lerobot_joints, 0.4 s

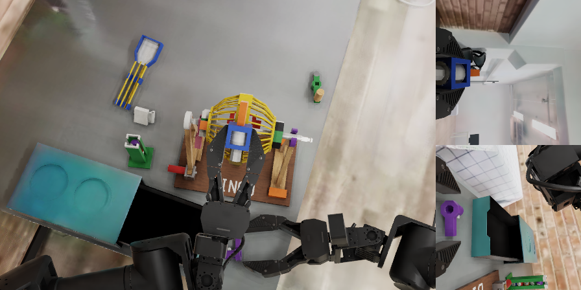R joints -53 -61 110 -102 -53 -30 30, 273 -18 25, -3 97 -25, 98 -2 -19, 70. L joints -32 41 -76 -127 19 -3 68, 433 2 281, 94 -17 29, -18 -98 0, 40. Camera 154 42 1013, 33 0 -94, -1 -100 0
{"right_j1.pos": -53.0, "right_j2.pos": -61.0, "right_j3.pos": 110.2, "right_j4.pos": -101.9, "right_j5.pos": -53.3, "right_j6.pos": -29.7, "right_j7.pos": 30.0, "right_grip.pos": 65, "left_j1.pos": -32.3, "left_j2.pos": 40.8, "left_j3.pos": -76.5, "left_j4.pos": -127.1, "left_j5.pos": 18.5, "left_j6.pos": -2.6, "left_j7.pos": 68.2, "left_grip.pos": 37}

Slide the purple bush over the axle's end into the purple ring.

{"right_j1.pos": -53.0, "right_j2.pos": -60.3, "right_j3.pos": 110.2, "right_j4.pos": -101.8, "right_j5.pos": -53.1, "right_j6.pos": -29.4, "right_j7.pos": 29.4, "right_grip.pos": 65, "left_j1.pos": -32.3, "left_j2.pos": 40.8, "left_j3.pos": -76.5, "left_j4.pos": -127.1, "left_j5.pos": 18.5, "left_j6.pos": -2.6, "left_j7.pos": 68.2, "left_grip.pos": 0}
